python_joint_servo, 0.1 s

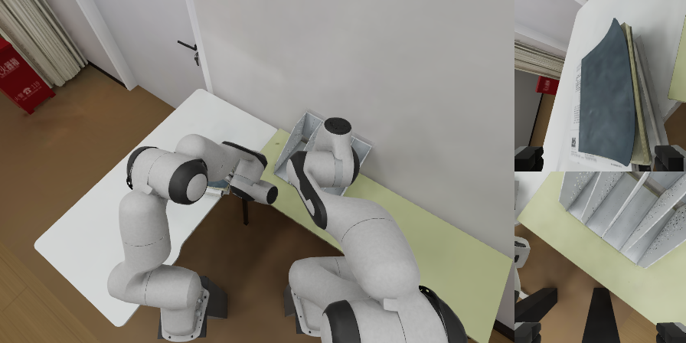R joints -1 -38 0 -158 1 120 45, 331 -253 382, -1 2 -100, -1 -100 -2, 78. L joints -10 33 -25 -131 90 113 -39, 460 77 124, 53 63 -57, -15 -60 -79, 78. Camera -109 -48 1244, 48 0 -88, -3 -100 -2
right.servo_j([-0.010, -0.662, -0.001, -2.758, 0.015, 2.088, 0.782])
right.gripper.move(0.078)
left.servo_j([-0.171, 0.577, -0.443, -2.287, 1.570, 1.967, -0.672])
left.gripper.move(0.078)

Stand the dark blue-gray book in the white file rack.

left.servo_j([-0.202, 0.631, -0.427, -2.255, 1.623, 1.941, -0.716])
